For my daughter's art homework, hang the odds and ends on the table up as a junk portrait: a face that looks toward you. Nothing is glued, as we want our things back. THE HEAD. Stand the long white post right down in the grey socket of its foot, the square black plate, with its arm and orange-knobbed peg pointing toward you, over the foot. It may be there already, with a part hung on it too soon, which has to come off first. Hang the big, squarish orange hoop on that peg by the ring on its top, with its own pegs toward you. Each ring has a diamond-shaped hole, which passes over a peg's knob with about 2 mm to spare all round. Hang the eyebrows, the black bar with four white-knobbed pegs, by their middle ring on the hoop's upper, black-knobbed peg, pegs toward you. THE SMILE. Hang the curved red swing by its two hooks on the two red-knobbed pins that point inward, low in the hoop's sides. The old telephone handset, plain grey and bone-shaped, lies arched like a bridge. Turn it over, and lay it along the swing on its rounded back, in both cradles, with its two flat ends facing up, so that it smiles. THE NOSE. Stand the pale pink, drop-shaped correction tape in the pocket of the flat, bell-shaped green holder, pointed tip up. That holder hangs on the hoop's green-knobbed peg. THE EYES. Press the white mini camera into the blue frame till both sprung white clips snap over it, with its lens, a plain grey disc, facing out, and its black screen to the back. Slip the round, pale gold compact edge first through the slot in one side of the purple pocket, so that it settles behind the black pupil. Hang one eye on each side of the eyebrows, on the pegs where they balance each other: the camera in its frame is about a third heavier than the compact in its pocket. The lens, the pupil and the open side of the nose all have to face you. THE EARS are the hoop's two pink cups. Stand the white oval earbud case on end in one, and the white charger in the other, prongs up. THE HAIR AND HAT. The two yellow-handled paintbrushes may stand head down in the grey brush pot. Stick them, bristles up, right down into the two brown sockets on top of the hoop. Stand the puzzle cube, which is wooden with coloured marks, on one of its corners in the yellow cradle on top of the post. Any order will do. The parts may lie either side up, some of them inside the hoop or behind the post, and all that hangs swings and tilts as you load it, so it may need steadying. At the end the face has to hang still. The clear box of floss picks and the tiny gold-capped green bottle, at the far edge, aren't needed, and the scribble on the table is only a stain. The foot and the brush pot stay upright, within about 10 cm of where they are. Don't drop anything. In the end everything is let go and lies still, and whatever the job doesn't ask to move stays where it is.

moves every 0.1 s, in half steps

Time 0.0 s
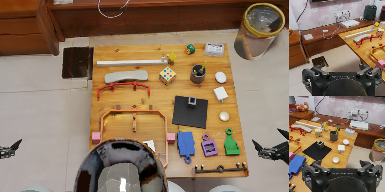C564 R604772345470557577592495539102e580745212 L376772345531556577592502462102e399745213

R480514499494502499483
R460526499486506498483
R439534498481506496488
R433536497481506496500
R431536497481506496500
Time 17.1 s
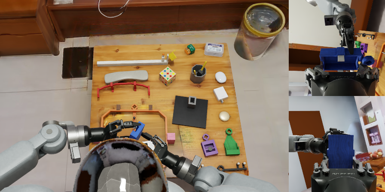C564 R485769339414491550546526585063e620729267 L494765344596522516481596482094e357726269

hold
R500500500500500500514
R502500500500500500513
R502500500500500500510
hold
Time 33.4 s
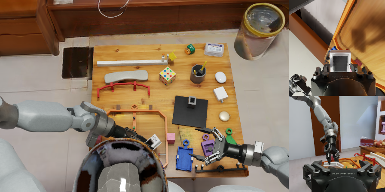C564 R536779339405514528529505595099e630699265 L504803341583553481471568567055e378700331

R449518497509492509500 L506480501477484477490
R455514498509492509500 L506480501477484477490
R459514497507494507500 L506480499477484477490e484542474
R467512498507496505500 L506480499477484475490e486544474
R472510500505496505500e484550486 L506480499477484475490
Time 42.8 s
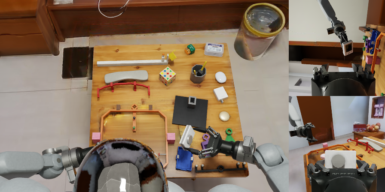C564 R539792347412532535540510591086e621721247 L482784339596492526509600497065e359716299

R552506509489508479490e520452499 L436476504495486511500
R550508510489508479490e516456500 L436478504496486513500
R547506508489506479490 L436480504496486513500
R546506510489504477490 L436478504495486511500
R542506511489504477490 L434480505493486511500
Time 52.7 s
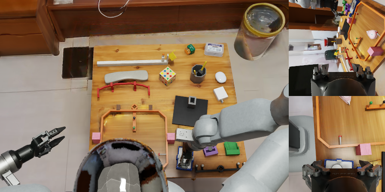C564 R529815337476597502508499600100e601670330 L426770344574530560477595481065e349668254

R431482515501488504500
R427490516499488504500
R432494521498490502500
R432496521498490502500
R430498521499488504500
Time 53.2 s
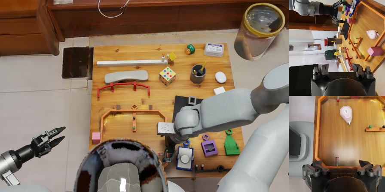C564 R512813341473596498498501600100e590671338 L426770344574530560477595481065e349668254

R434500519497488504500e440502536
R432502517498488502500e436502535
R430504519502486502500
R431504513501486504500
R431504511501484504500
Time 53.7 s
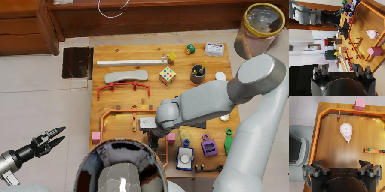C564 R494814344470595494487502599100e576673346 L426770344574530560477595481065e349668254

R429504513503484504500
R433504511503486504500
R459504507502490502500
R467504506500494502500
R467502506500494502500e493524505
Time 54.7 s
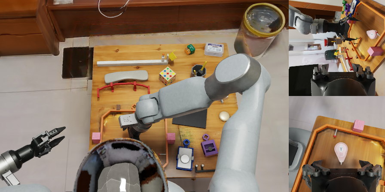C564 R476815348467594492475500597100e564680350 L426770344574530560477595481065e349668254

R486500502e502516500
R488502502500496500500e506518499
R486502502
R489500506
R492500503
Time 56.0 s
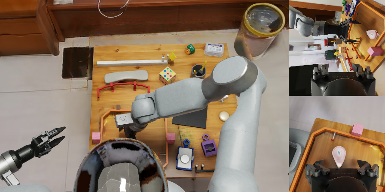C564 R472817348467594491473500596083e563684351 L426770344574530560477595481065e349668254

R487540492498500500476
R487536496500500500494e496544501
R490528497e502540498
R496516497
R498512502
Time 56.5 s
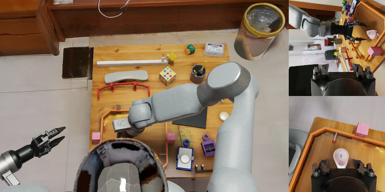C564 R470824347467594490473500596068e561692351 L426770344574530560477595481065e349668254

R496514503
R494514501
R496512501
R498512500e506522497
R498512500e507524495
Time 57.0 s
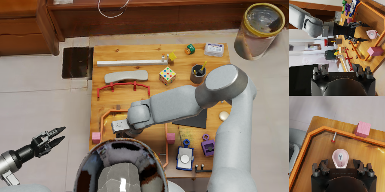C564 R469827346467594490472500596068e560695351 L426770344574530560477595481065e349668254

R498512498
R498508502
R500504502
hold
hold
hold
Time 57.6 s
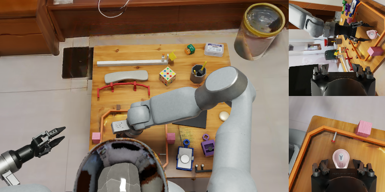C564 R468828346467594490473500596068e560697351 L426770344574530560477595481065e349668254

R500502502502500500460
R500502502502500500460
R500500498500498500460
R500500498500498500460
R500500498500500500460
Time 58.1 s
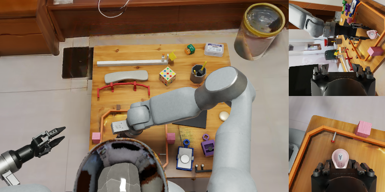C564 R468828347466594491473499596045e561697351 L426770344574530560477595481065e349668254

R502500500500500500460
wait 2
R502478500
R502456500
R521436503502492502490
R539430503502486502490
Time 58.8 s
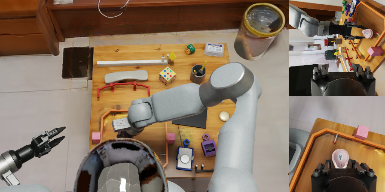C564 R469821346466594490470499595045e563692351 L426770344574530560477595481065e349668254

R560446508504482499490
R566460510506478501490e553456485
R570468509504478499490e558466480
R545478504502488500490
R543484508504486499490
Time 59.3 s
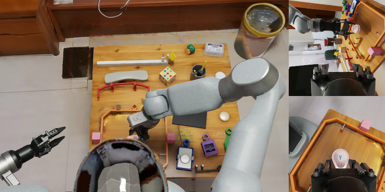C564 R485811348468594488453495588045e575680347 L426770344574530560477595481065e349668254

R561484506504478499490
R575482514504478497490
R550488510502488498490
R549492508504488497490e532490484
R563492506504480497490e540490479
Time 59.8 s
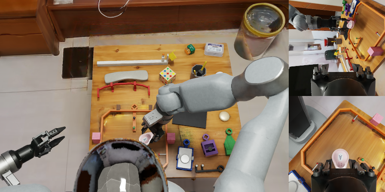C564 R498809350472595486439494579045e581674344 L426770344574530560477595481065e349668254

R572490511504478497490
R548492510504486497490
R550494510504486497490
R564494508504480497490
R576496512505480495490e539492475
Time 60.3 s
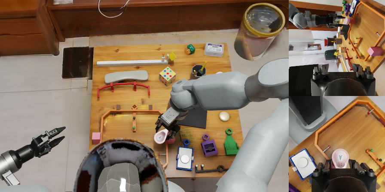C564 R515808352477596484424493565045e588670339 L426770344574530560477595481065e349668254

R549496508503486496490e530500482
R545496504502488498490
R559496506504480497490
R576498510505478495490
R549498508504486497490
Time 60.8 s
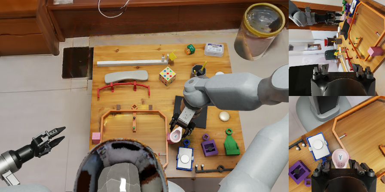C564 R529807353483597484415493552045e594668335 L426770344574530560477595481065e349668254

R549498508504488497490e528502480
R564498508503480496490e535504473
R573500507503480496490
R545498508504488497490
R547500506504488497490
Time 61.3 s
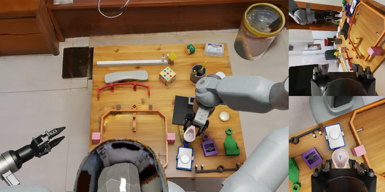C564 R544808355489598485407495537045e601668329 L426770344574530560477595481065e349668254

R561502506504480497490
R575506504503480496490
R549502506503488496490e527508476
R547506504504488497490e529512474
R559512500504482499490
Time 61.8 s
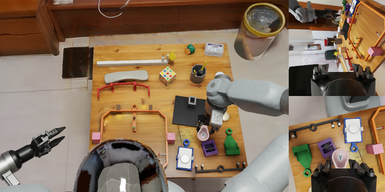C564 R557809356494599486402497521045e606668325 L426770344574530560477595481065e349668254

R572516497503482496490
R548508500502490498490
R545510502502490500490
R561518504504486497490
R568524497502488498490
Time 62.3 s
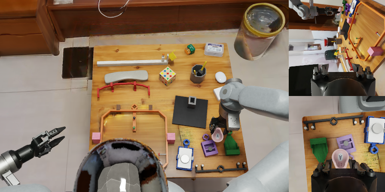C564 R574813356499599489400499505045e611670319 L426770344574530560477595481065e349668254

R546518496500492500490
R538516497500494500490
R534516498502494500490
R536518495500496498490e495494505
R528514494e488488514
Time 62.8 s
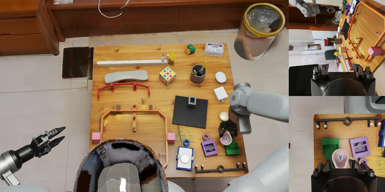C564 R583818354499599488400499499045e613671317 L426770344574530560477595481065e349668254

R525508503502496498490
R519506506
R514504502500498500490e487488512
R514506500e484484516
R515502504502498500490
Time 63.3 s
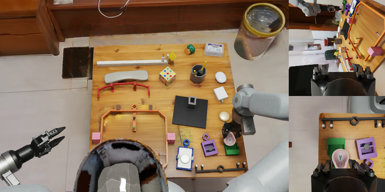C564 R587820354500599489400500496045e610669320 L426770344574530560477595481065e349668254

R513502504
R512504500500498500490e486488514
R508502501e479484521
R507498505
R503498506
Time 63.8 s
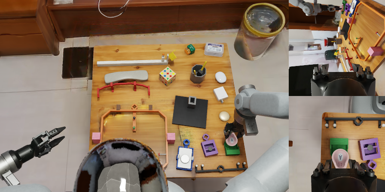C564 R589821354500599489400500495045e608668322 L426770344574530560477595481065e349668254

hold
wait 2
R502506500
R503516496
R503522492496500501490
R503522490e479506525
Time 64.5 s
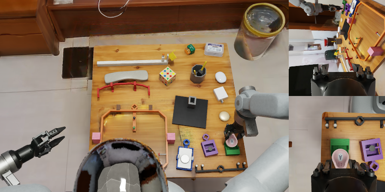C564 R589823354499599488400499496045e607669323 L426770344574530560477595481065e349668254

R502512498e482500520
R505506495
R503506492
R500508488
R500508482494500501490
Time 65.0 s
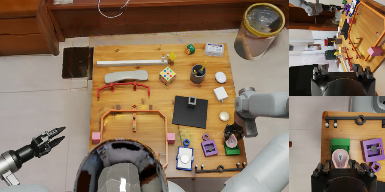C564 R590825354500599488400499495045e605669325 L426770344574530560477595481065e349668254

R501508478490500501490e479498521
R503506490e473494524
R505502495496498497490
R503502492494500499490
R501502492492500499490
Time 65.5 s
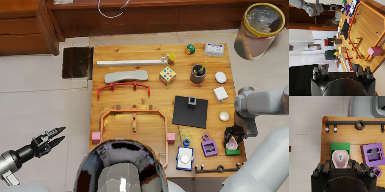C564 R590826350500598481400499495045e601669330 L426770344574530560477595481065e349668254

R501504490492500499490e469500526
R499504494492500499490e464498531
R505504491492498497490
R505504493
R501502494
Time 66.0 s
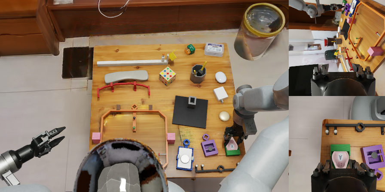C564 R590826349500597476400499495045e596669334 L426770344574530560477595481065e349668254

R501502496
hold
hold
hold
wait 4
R500498500500500500518
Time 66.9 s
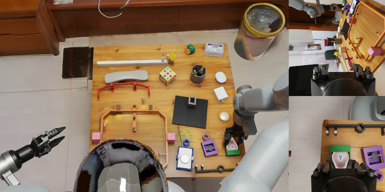C564 R590827348500597476400499495046e596669334 L426770344574530560477595481065e349668254

R500498500500500500518
R500498500500500500515
R500498500500500500505e487496508
Re487496508
hold
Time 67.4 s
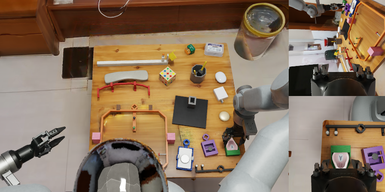C564 R590826348501597475400499495061e594669335 L426770344574530560477595481066e349668254

hold
hold
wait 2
R499480506 L524508501492498499518
R500460512 L548518500485496496518
R493464521505502505500 L570516499483496492513
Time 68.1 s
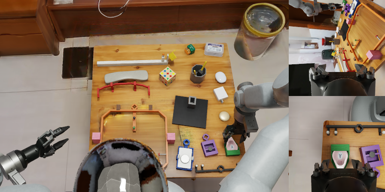C564 R589822350500597476400498495061e595665334 L431773345573534560479594473082e348670256

R485478522508504511500e499476494 L574520496481496494500
R484486520508504513500e499482494 L576520496481496494500
R485492526512504515500 L576520498481496492500
R482500531514506516500 L574520498481496492500
R481504527514506518500 L574520498481496494500
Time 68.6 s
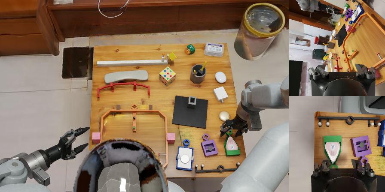C564 R584819357485598486401485498061e598663330 L448780344571542557485588455083e347679263

R486502520510504513500 L552510497489498495500
R492500519510504513500 L552508499489498493500
R486498528514504516500e518506486 L559520500483496494500
R488496530514506518500e522508481 L576520498481498494500
R496498517509504511500 L548510500489498495500
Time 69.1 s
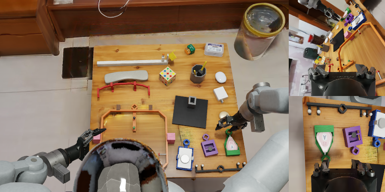C564 R580818363471596498404471499061e603664326 L462785344571546553490581443083e347689273

R499494520511504511500 L550508499489498495500
R491488527514504514500 L559522500483494496500
R494486531516504516500 L576518498481496492500
R499490522511502511500 L548510500487498496500e511546521
R503486520511504511500 L547512502490498497500e512550517
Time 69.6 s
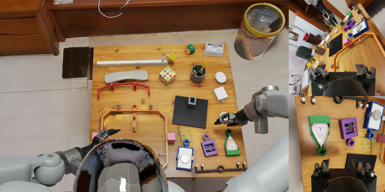C564 R577816369460591509408460498061e608666321 L475790344571551549495573432083e350701282

R499480526516504514500 L559522500483494496500
R502476530518504516500 L572522497481496492500
R503484520511502511500 L544514500487498496500
R509482519513502510500 L545516502488496498500
R507474523518502514500e531512460 L559522502483494496500
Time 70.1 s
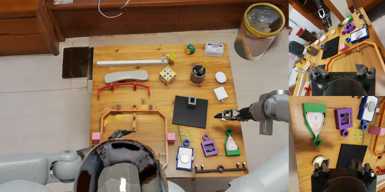C564 R577810374449583521414449493061e614667315 L490795343571555544501562421083e355714290

R513470523518504514500 L573522501481496494500
R510478517513504510500 L541518503488498498500
R514476514515502508500 L543516502489496495500e528546511
R516468514518500512500 L557522503483494496500e540562515
R520462514520502514500 L572524499479496495500
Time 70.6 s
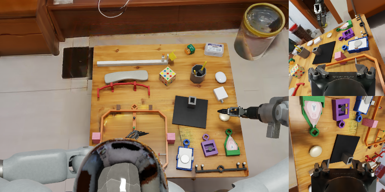C564 R578803378441574532420442486061e619670307 L503800343571558539506551414083e364727296

R517478508513502508500 L543516504487496496500
R520474501513502508500 L541518503488496498500
R524462501519500510500 L557526501483494496500
R534458500522500511500 L573522501481494494500
R522474501513500506500 L539518503488496498500
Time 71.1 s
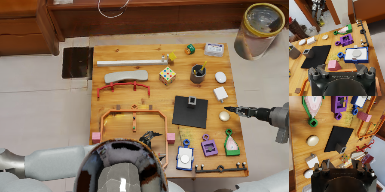C564 R582794379434561543426437476061e624672297 L517805343572561533511537408083e376739302

R528474494515502504500e520514449 L541516503490496497500
R532458486523498507500e525520428 L555526501483494496500
R538454481524500511500 L566524499481496494500
R541454474523498507500 L557526505481494496500
R544456464525496505500 L557524503483494496500
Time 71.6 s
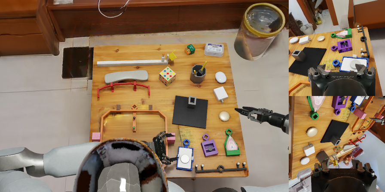C564 R590783373428547551431439460061e629675281 L532811343573563527517521404083e389748305

R545454462525498507500 L557524501483494496500
R531474478515502504500e507530432 L533518502490496499500
R527478474512500500500e498476500 L531516502490498499500
R529470458516496500500 L542518501485496496500e539510517
R535480445516488502500 L549516502487496496500e545512518
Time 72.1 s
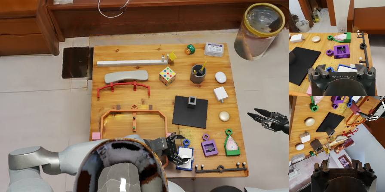C564 R597773364424533556436444447061e630674275 L544815342574563521520509403083e399753307

R525508458504492499500 L525514505
R515510488e499500508 L506506501
R504504499e497496510
R502504498
R504502497
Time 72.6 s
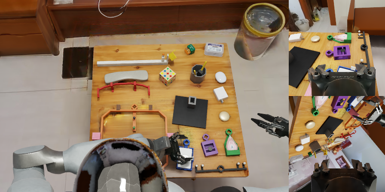C564 R599774361423533555437444445061e629673278 L545817343574564521521508403083e402754308

hold
hold
hold
hold
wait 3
L518510502496498499492
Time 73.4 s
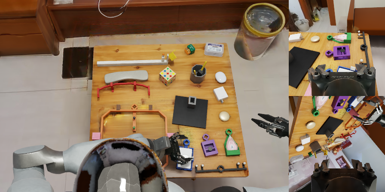C564 R600774361423533555437444445061e629673278 L546817343574564521521507402083e402754309

L534520502492498499492
L545528504492498499494
L543532508492496499500
L523522507494498501500e527498519
L519520506496498501500e521492523
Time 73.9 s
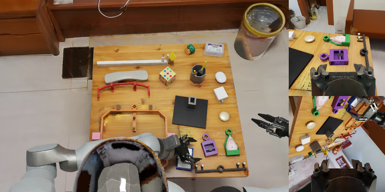C564 R600774361423533555437444445061e629673278 L555822343575564517522500403076e411757311

L524522511
L527522505498500500500
L513514504
L509512507
L513512504e514492518
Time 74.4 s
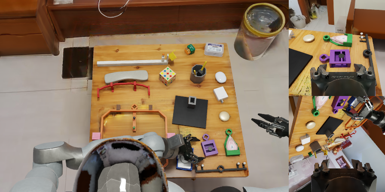C564 R600774361423533555437444445061e629673278 L560826344575564517523499403076e416756313

L514512502e515490522
L509512507
L508510503
L508508503
L508508503
